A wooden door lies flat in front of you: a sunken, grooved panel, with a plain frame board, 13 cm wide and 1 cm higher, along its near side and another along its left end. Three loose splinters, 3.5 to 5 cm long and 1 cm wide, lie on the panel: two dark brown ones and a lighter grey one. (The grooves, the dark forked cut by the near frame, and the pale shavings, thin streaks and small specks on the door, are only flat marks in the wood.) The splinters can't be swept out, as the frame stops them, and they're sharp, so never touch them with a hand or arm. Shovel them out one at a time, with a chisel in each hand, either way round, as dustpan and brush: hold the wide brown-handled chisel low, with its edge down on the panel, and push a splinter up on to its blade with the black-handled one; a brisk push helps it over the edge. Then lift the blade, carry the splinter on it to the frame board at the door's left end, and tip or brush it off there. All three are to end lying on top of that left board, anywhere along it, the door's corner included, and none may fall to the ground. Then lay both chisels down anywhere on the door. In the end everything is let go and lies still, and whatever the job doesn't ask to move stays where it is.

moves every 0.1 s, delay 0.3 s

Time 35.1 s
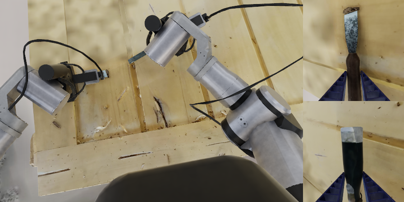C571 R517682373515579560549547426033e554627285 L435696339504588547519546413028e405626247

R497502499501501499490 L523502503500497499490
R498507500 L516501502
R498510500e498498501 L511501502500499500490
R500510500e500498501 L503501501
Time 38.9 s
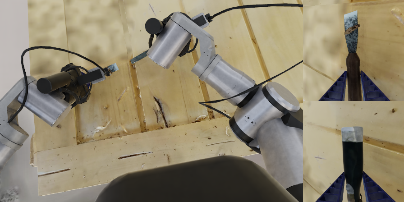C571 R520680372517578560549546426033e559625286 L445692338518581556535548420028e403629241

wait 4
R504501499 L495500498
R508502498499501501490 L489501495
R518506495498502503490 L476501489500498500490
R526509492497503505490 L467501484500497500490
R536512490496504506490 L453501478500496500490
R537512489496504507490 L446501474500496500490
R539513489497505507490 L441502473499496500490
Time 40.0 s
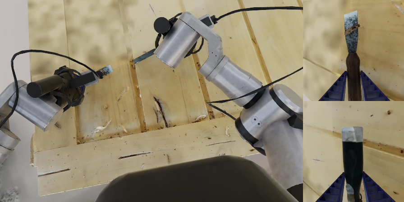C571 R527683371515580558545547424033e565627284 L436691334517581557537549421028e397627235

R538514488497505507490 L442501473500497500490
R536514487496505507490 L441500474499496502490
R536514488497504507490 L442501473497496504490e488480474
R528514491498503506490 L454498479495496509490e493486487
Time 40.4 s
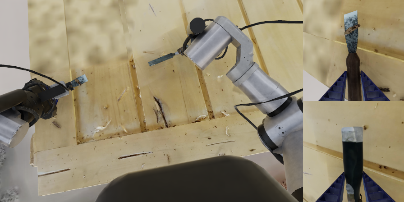C571 R542688366510584553535547419033e579630279 L413691323515580558540549422028e388619222

R522514492498503504490 L462497483492496513490
R510510496499502503490 L480495490491498515490
R507507498 L487494495491499516490
R502503500 L498493499491500514490
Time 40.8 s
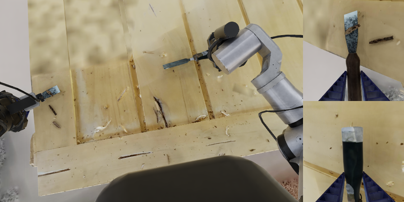C571 R554694362505587549527546415033e588631274 L394691313502586552539547421028e384613216

L499492500492500514490
L500494501495500509490
L499496499497500505490
L497498499
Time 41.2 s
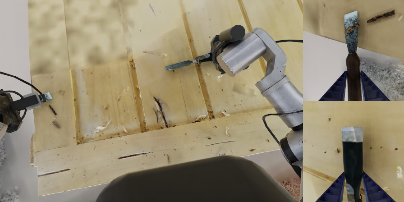C571 R556695362505587549526546415033e589632272 L389689311481590540530544415028e385612222

hold
hold
hold
hold
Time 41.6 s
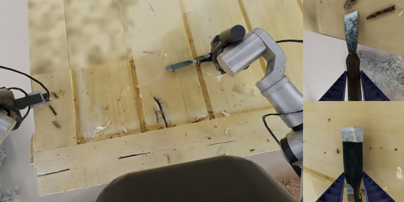C571 R556695362505587549526546415033e589632272 L389688311478590538528543414028e386612225

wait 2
L501496500
L502492501
L512488506501500498490
L519487509502500497490
L535494516503501495490
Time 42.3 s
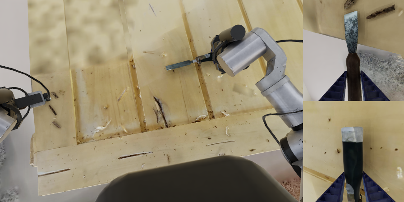C571 R556695362505587549526546415033e589632272 L389687311477590537528543414028e386612226

L545501520503500494490
L552505523504500493490
L551506523504500493490
L552507523504500492490
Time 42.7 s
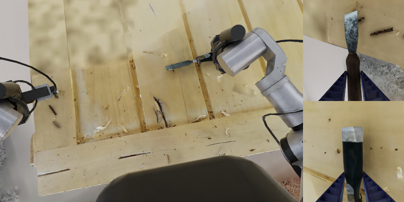C571 R556695362505587549526546415033e589632272 L399684316482590540530544415028e388614230

L552507524504500493490
L552507524503500493490
L553507523503500493490e531521520
L552506524504500493490e532520518
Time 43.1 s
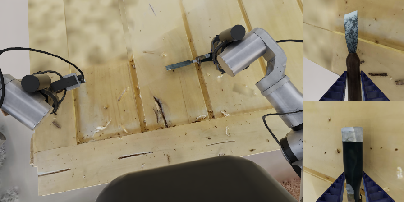C571 R556695362505587549526546415033e589632272 L423687327492589546536545418028e398624240

L553507523504500492490
L553506525504500493490
L554507524503500493490
L549508522503500493490
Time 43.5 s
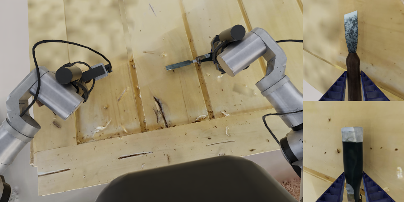C571 R556695362505587549526546415033e589632272 L445690337501586550540546421028e411631248

L542510520503499494490
R500501500 L528513513502499496490
R500502500 L518514508
R500505499 L506512504
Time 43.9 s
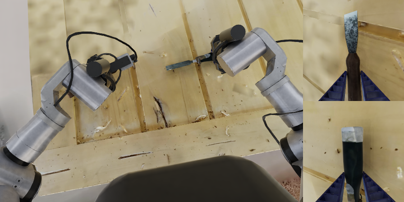C571 R556695362505587549526546415033e589632272 L464693345508584554545545423028e422634254

R499508499 L503508502
R500508498 L500505501
R501507498 L501504500
R501504499 L502503499
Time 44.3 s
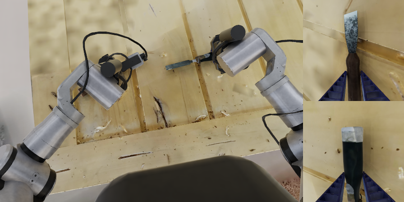C571 R555696362504587549525547415033e589632272 L470698348510583555546545424028e429635256

R501503498 L502502499
R500502499 L501502499
R501502499 L501502499
R500502499 L501502499
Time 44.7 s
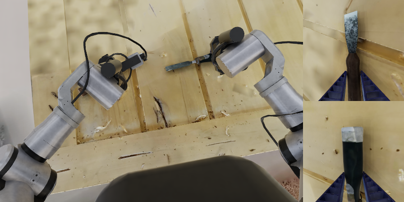C571 R555698362504587549525546415033e588633272 L470698349510583555546546424028e429636256

L501502498
L501502498
L501502498
L501502499
L501502499
L501501499
hold
L501501499
R501500499499500500514 L501501499500500499514
R501500499499500500509 L501501498500500499508
R500499500500500500507 L500501498500500500506
hold
R501496496 L498496497
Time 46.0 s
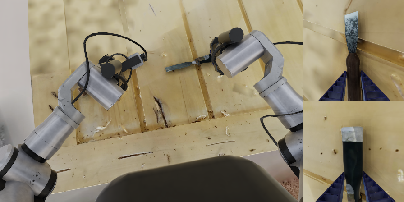C571 R555698362504587549526546415042e588633272 L470699348511583555546545424036e429636256

R501492494 L498492494
R500481488499500500516 L497481488500500500518
R499472483499500500516 L495473482500500500518
R498464480500500500526 L495465478501500499529
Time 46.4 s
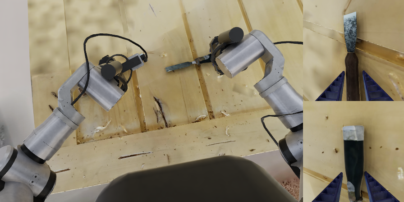C571 R555696361505587549526546415042e590632271 L470697347510583555546546424036e427636255

R498462478500500500518 L496463475500500499520
R498463479500499500526 L497464477500501500529
R498466481500499500518 L497467480501501500520
R499476486500500500522 L497477486501500500524
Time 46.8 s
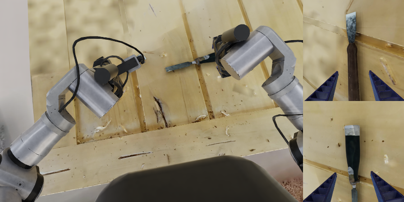C571 R555685355505588548525546415068e594630270 L468687340510583555547545424065e421635253

R499485491500500500514 L498485491500500500515
R500494495500500500508 L499493495500500500509
R501498498 L499496500
L499499500
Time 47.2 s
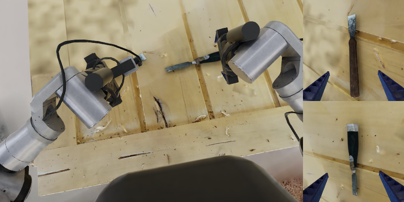C571 R554673348504587548525546415101e598627270 L467675332511583555546545423101e416632252

hold
hold
hold
hold
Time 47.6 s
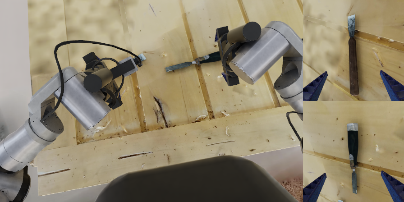C571 R554672347504587549525546415102e598627270 L467674332511582555546545424102e416632252

hold
hold
hold
hold
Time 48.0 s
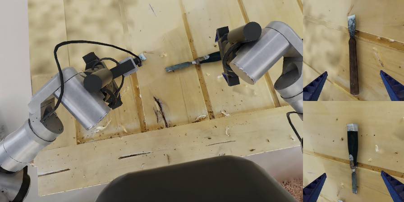C571 R554672347504587548525546415102e598627270 L467674332511582556546545424102e416632252

hold
hold
hold
hold
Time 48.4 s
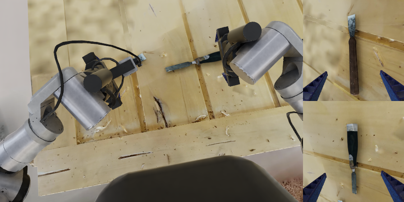C571 R554672347504587548525546415102e598627270 L467674332511582556546545424102e416632252

hold
hold
hold
hold
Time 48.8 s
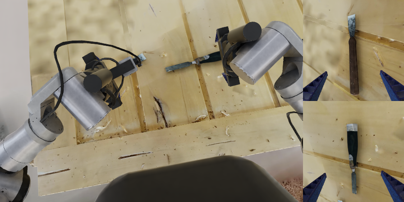C571 R554672347504587548525546415102e598627270 L467674332511582556546545424102e416632252

done
